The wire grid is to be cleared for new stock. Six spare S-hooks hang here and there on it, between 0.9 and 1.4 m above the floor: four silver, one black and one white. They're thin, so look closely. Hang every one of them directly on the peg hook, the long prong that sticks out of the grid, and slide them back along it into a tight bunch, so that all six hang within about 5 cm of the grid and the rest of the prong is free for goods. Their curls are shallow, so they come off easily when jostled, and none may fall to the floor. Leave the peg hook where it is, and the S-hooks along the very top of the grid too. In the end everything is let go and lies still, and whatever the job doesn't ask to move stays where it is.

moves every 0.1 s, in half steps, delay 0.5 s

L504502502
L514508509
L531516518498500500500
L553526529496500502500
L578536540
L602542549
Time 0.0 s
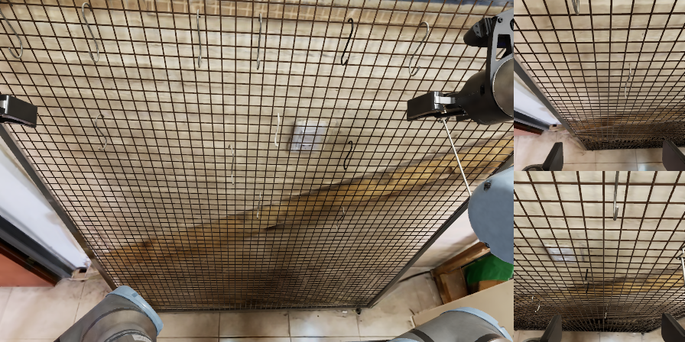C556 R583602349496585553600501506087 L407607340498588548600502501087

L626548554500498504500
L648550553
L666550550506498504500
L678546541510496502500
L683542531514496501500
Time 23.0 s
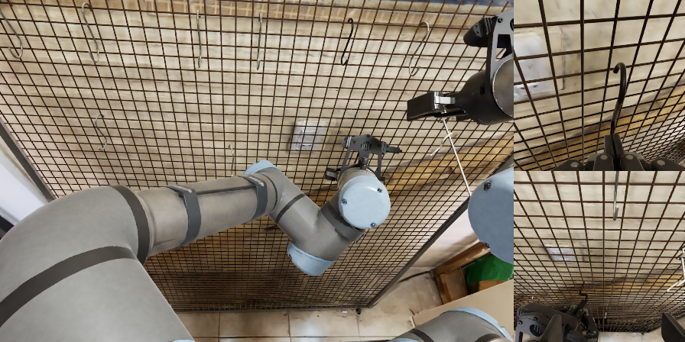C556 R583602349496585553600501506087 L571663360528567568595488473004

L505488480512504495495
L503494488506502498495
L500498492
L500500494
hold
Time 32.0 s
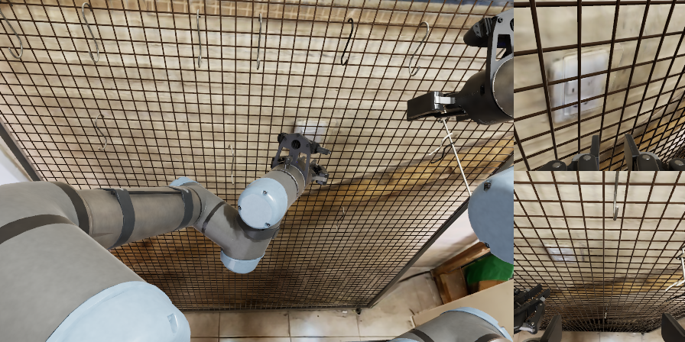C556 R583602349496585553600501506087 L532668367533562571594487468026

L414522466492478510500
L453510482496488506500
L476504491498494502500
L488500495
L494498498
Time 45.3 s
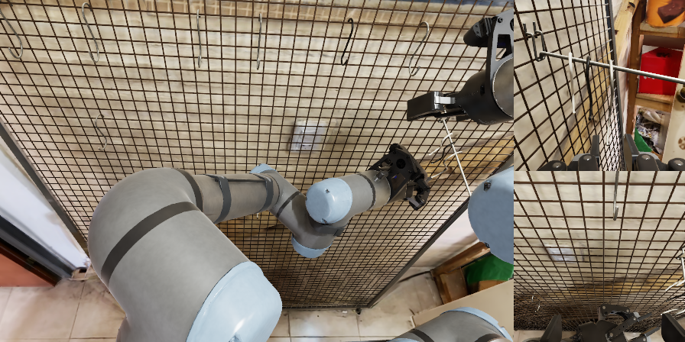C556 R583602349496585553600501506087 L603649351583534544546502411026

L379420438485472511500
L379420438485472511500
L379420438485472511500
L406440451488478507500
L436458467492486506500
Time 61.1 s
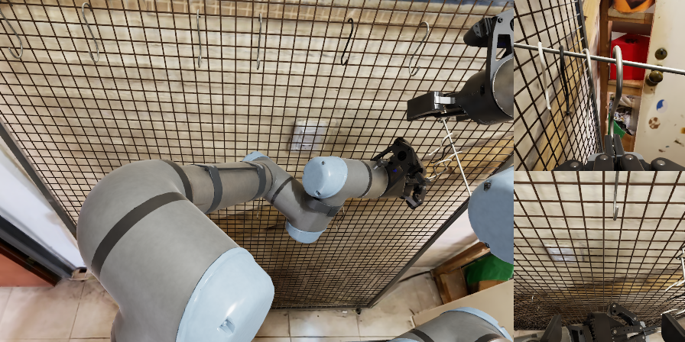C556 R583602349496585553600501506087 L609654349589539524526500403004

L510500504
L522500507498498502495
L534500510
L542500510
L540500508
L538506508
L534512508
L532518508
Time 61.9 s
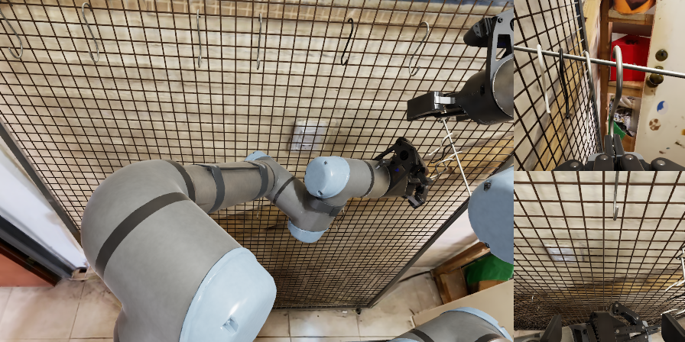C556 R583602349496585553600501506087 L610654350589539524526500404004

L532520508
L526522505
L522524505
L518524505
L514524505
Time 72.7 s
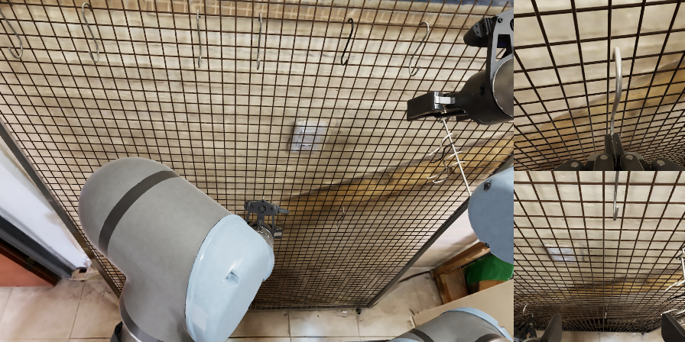C556 R583602349496585553600501506087 L518720352510577564599499486004

hold
hold
hold
hold
L516496505500506498496
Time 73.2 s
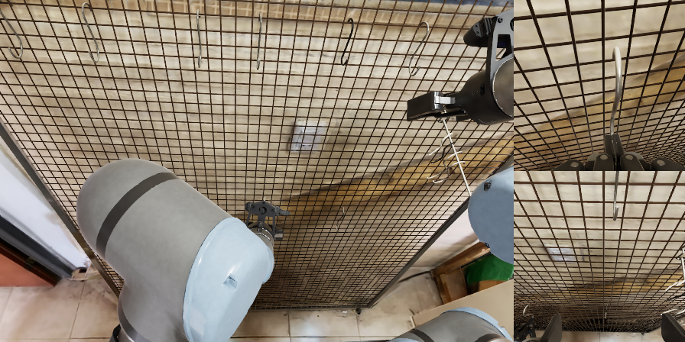C556 R583602349496585553600501506087 L518719351511576564599498485004

L563482517500518494496
L633456528503540486496
L713418536509564478496
L689426531509556480496
L739386525515574477496
L780344513521588473496
L730364505519574477496
L761322487527588473496
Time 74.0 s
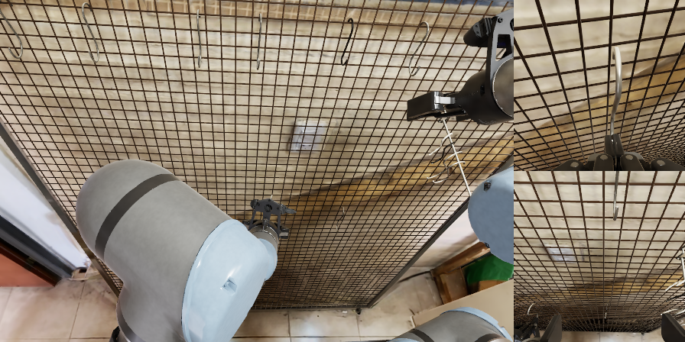C556 R583602349496585553600501506087 L528716354520575563597495476004

L691362483521564479496
L714322464529576475496
L658360470523558481496
L677324450531568477496
L675306434537572476496
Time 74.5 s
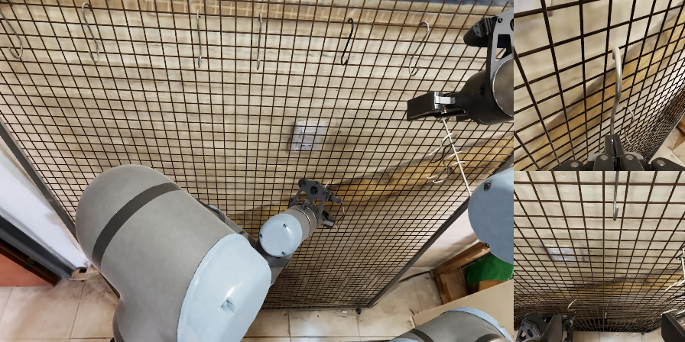C556 R583602349496585553600501506087 L565698357552566554579488439004

L639340443531558479496
L625344438531556479496
L593376448525542483496
L562412463517530489496
L537444476510518492496
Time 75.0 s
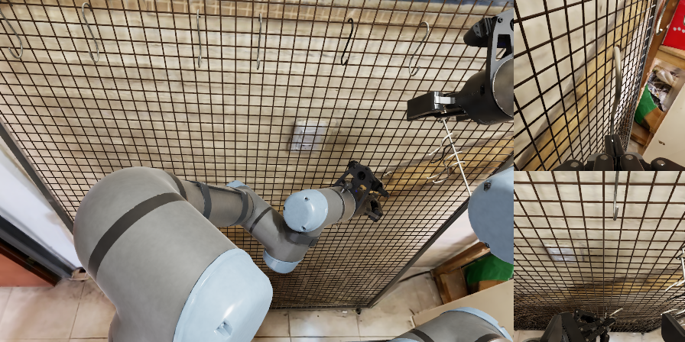C556 R583602349496585553600501506087 L596671351578550538548491412004

L519470487506510496496
L510484492502506498496
L504492496
L502496498
hold
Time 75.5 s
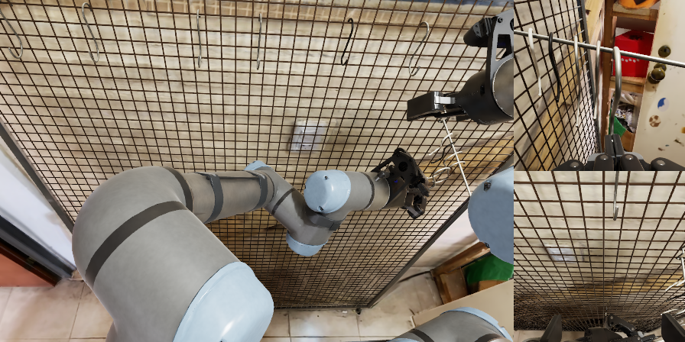C556 R583602349496585553600501506087 L609654344588540526528499404004

hold
hold
hold
hold
hold
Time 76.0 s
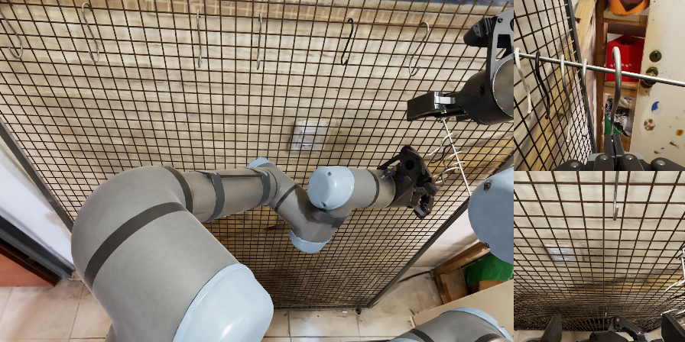C556 R583602349496585553600501506087 L610652343589539524526499403004

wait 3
L512504503
L522508505502498500496
L534510508
L542516508
L542516508500498500496
L538520508
L536522508
L534524506
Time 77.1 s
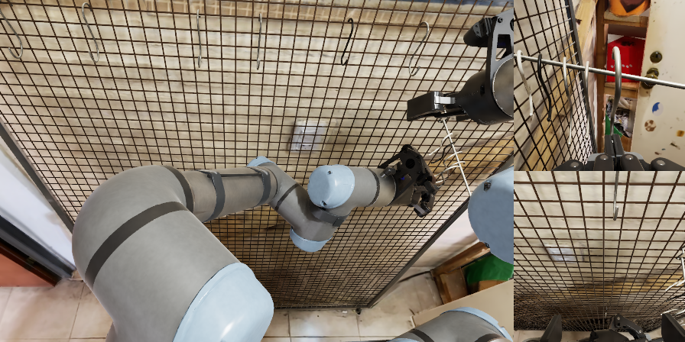C556 R583602349496585553600501506087 L611652344589539525527500404004

L534526506
L530528503
L524528503
L520528503
L518528501
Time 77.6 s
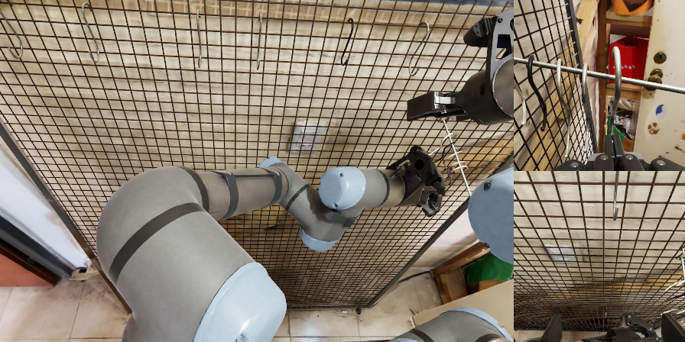C556 R583602349496585553600501506087 L617654346589538526528500404004

L514522501500500500514
L510516498500500500511
L506512498500500500511
L504508498500500500511
L504506498
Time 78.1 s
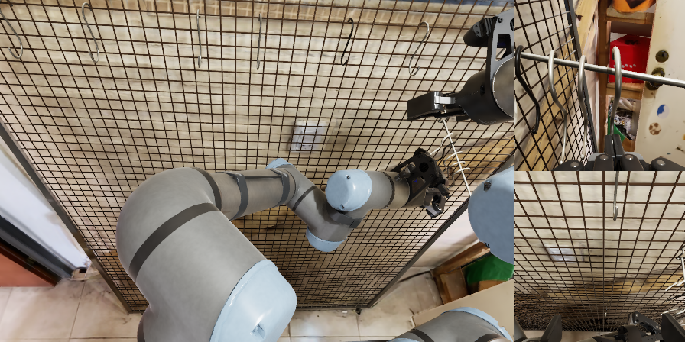C556 R583602349496585553600501506087 L620658347589539526528500404004

L504504496
L502504496
L502502498
hold
hold
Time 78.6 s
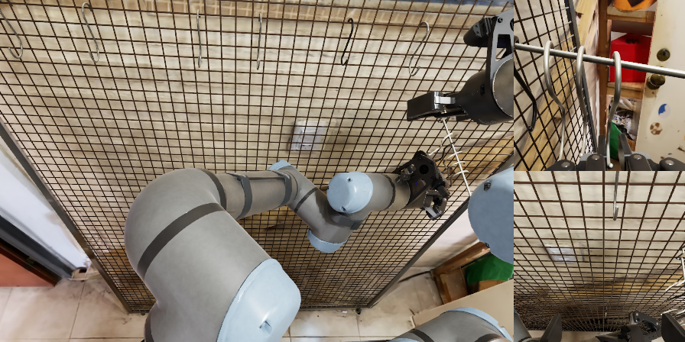C556 R583602349496585553600501506087 L621659347589538526528500404015

hold
L484492495
L470482493
L457474488
L447462487
L441460485
L439458485
L441460487500500506511
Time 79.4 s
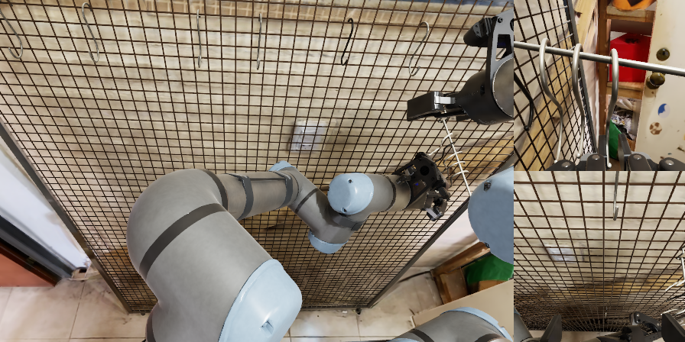C556 R583602349496585553600501506087 L620660346589539526528500404015

L444464489497500514511
L458472492497500514511
L470482495497500512511
L482488499498500506500
L488492499
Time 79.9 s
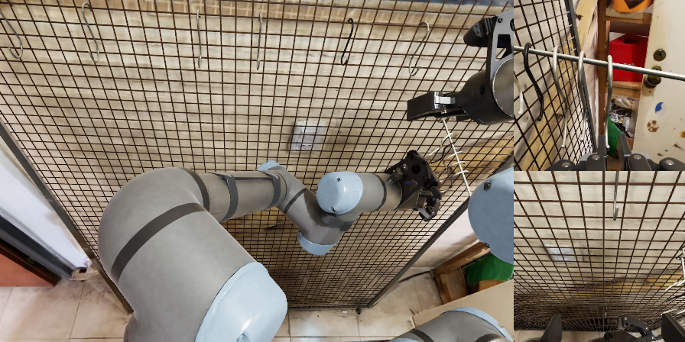C556 R583602349496585553600501506087 L613655344588539526528500404015

L492494502
L496496502
L496496502
hold
hold
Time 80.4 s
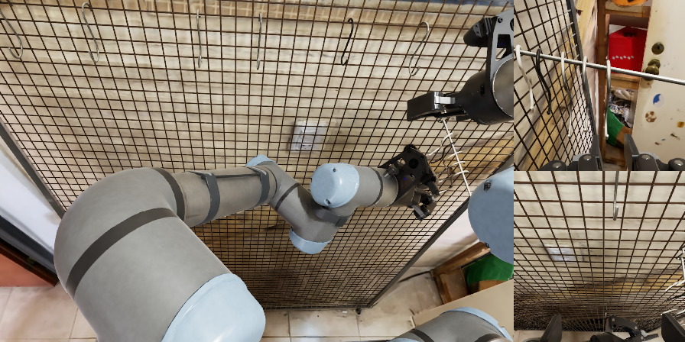C556 R583602349496585553600501506087 L608652343586544525528500404026

hold
hold
hold
L502512502498496502500
L503542514492488506500
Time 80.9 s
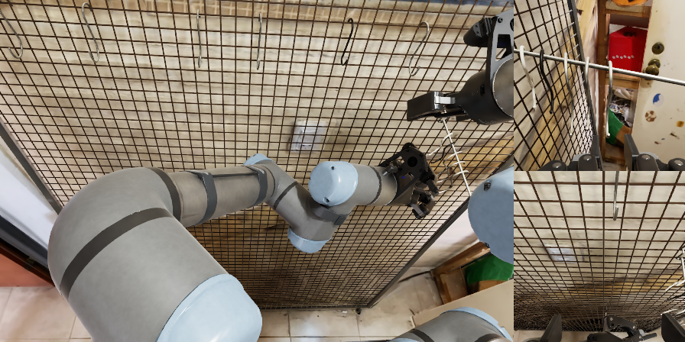C556 R583602349496585553600501506087 L607651343586544525528500404026

L505588528481476511500
L502646542471460519500
L495702554463444524500
L483748561457428528500
L484706547465440522500
L470728545467432524500
L452746538469424527500
L459698528477440523500
L443718523479430525500
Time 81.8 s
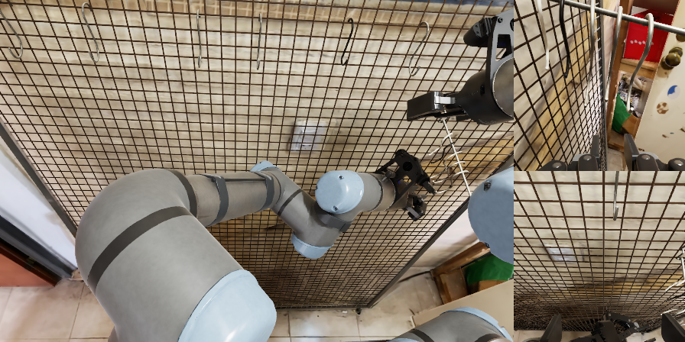C556 R583602349496585553600501506087 L607670349577555534546491411026

L427724517485426525500
L411734512489420525500
L402728505495420526500
L402702499501426522500
L412666494505438520500
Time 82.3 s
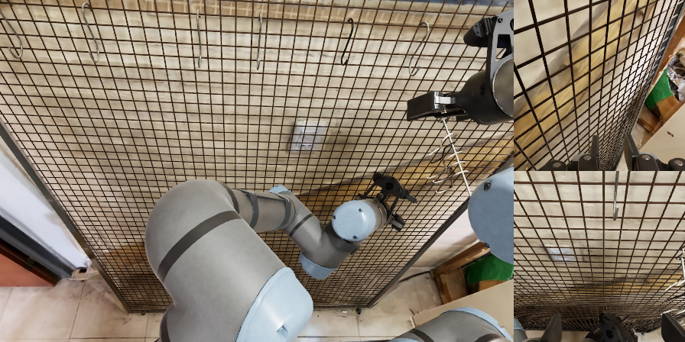C556 R583602349496585553600501506087 L602703356554570547575486435026

L432622493505454514500
L454578494504470510500
L472546495502484506500
L486526495502492504500
L494514496
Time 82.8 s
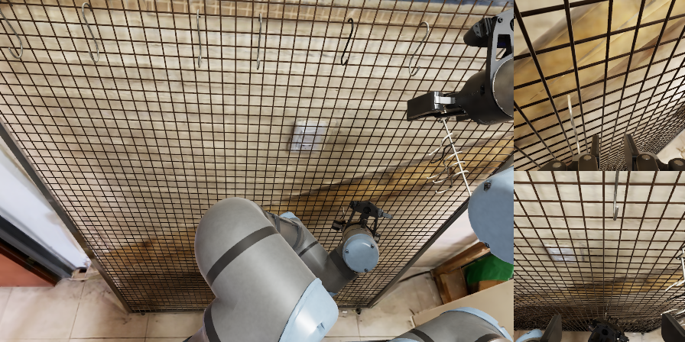C556 R583602349496585553600501506087 L588736357523577560595494470026

L498508496
L500506498
L500504498
hold
hold
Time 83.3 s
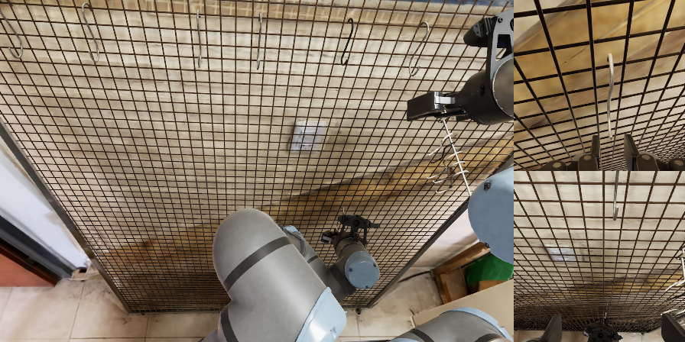C556 R583602349496585553600501506087 L583745357512576563598499482026

hold
hold
hold
L504508508
L505518514500498498500
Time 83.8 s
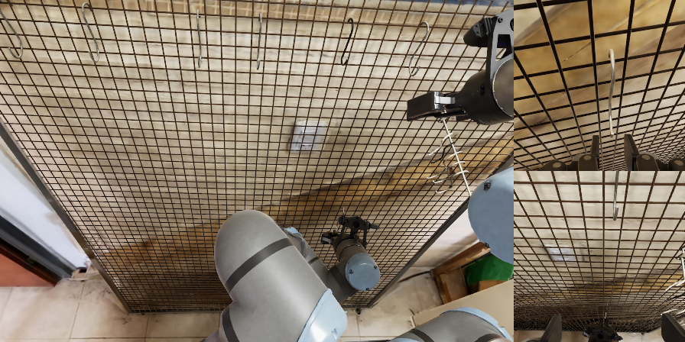C556 R583602349496585553600501506087 L583745356512576563598499483026

L505520516
L505524522
L505526526
L505528528
L505528530
L505530530
L504530532
L503522524500500500474
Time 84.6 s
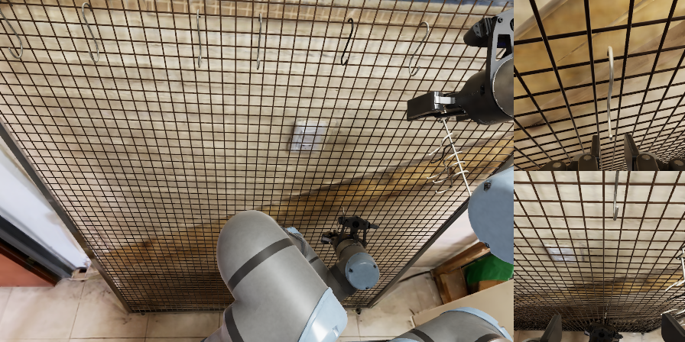C556 R583602349496585553600501506087 L584748358512576564599499483026

L501516518500500500474
L499508512500500500474
L500504508
L500502504500500500488
L498500504500500500495
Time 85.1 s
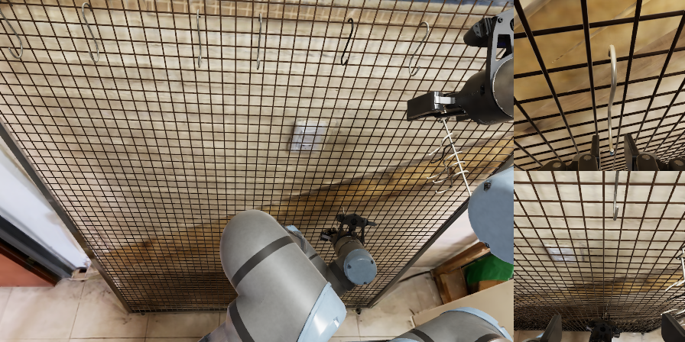C556 R583602349496585553600501506087 L585752362512576564599499483026

L498500504
L498500504
L498500504
hold
hold
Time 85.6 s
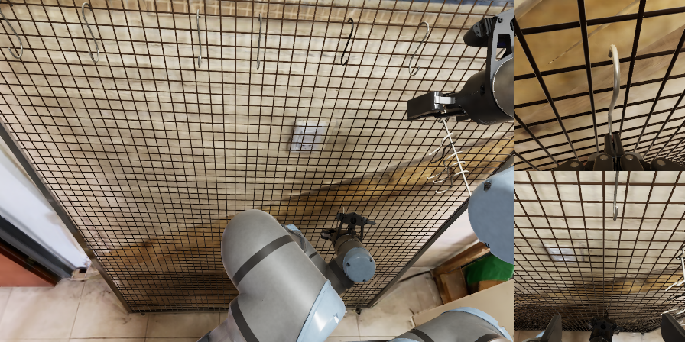C556 R583602349496585553600501506087 L585753363512576563599499483004

hold
L498492500
L496484498
L496478492
L495470488
L495466484
L497466480
L497466478
L497464476
L495462470
L494460466
L494458462
L494456460
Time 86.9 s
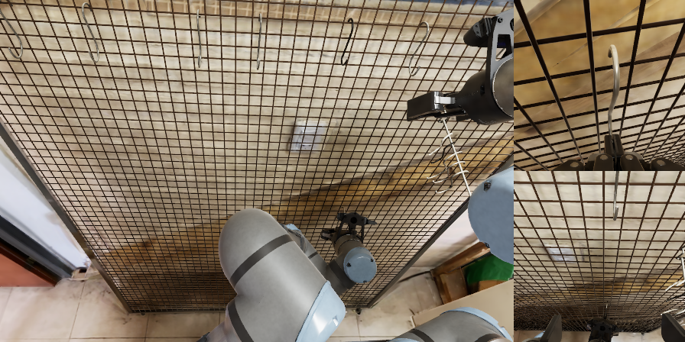C556 R583602349496585553600501506087 L584750361512577563599499483004

L496460468
L497464476
L497472486
L498480492
L500488496
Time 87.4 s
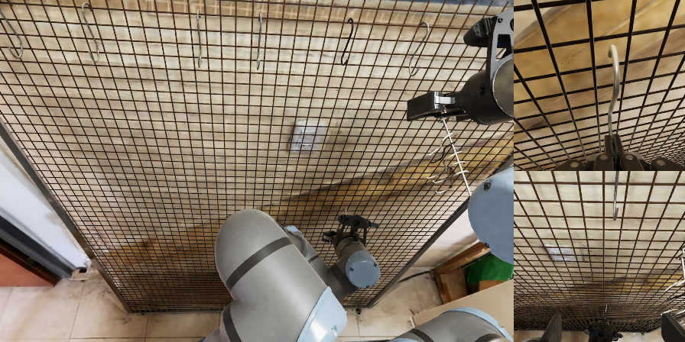C556 R583602349496585553600501506087 L583744356512577563599499483004

L500492498
L500494498
L500494498
L500496498
hold
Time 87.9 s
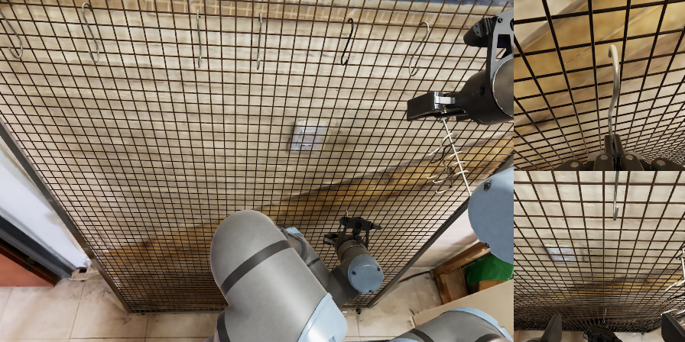C556 R583602349496585553600501506087 L583741354512577563599499483004

hold
hold
hold
L508484500498504498496
L530438497498518492496
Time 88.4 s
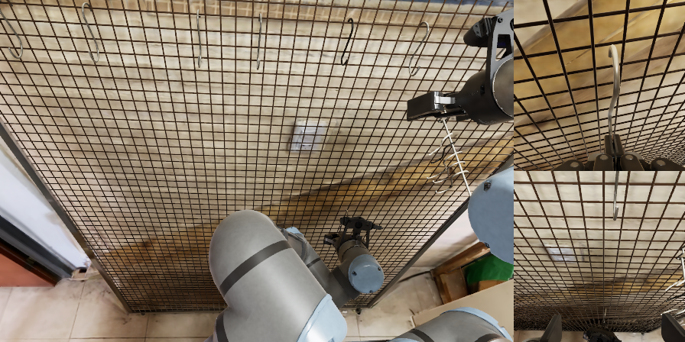C556 R583602349496585553600501506087 L583740354512576564599499483004

L561366491501536486496
L587284480507558478496
L575308482507552480496
L584252466515566477496
L582206450523576473496
L564256455521562477496
L557220439531570475496
L536296452525552481496
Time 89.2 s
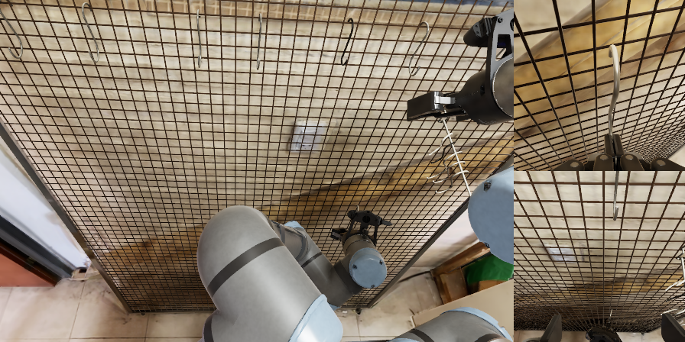C556 R583602349496585553600501506087 L590723352526575561594493468004

L529274439531556479496
L521280433533554482496
L513308439531546483496
L506360454523534487496
L501412470514520493496
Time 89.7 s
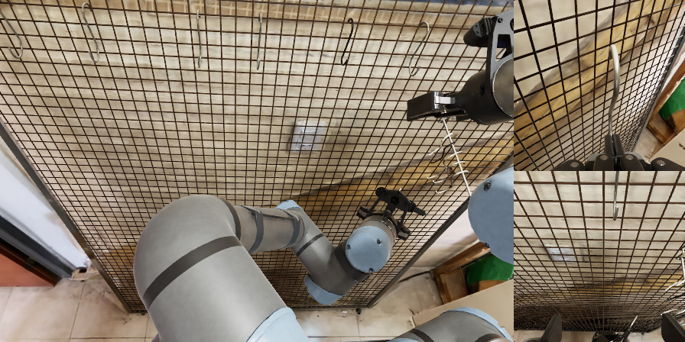C556 R583602349496585553600501506087 L601685345555563554576488437004

L501454486508510496496
L500478494504506498496
L500490498
L500496500
hold
